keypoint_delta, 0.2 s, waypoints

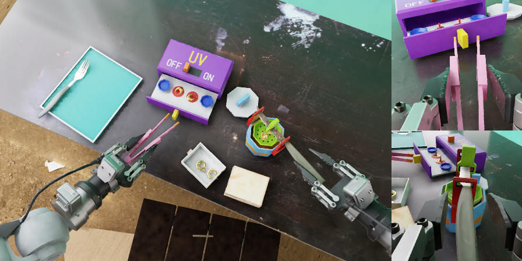R 223 728 161, -60 33 73, 75 -6 65, 39. L -110 821 221, 61 35 71, 76 2 -65, 33. Camera 863, 0 96 29, 100 0 0

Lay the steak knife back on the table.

R500500500497500497503500503 L505446519495527484507525483
